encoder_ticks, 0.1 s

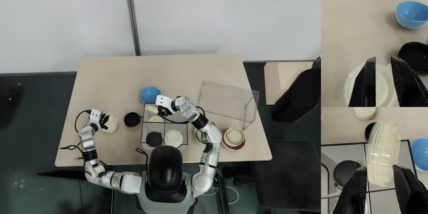R joints -108 -38 56 23 46 55 61, 339 44 245, 15 68 -72, 99 -10 10, 30. L joints -22 68 22 14 -36 44 -47, 350 327 155, 85 -30 -44, -33 -94 2, 18. Camera -122 11 1078, 50 3 -86, 5 -100 -1
817,1620,2680,2311,2575,2670,2738,30,1801,2820,2295,2203,1640,2552,1511,18

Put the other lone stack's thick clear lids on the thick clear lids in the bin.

817,1661,2743,2348,2503,2609,2736,0,1710,2853,2194,2353,1698,2522,1473,18
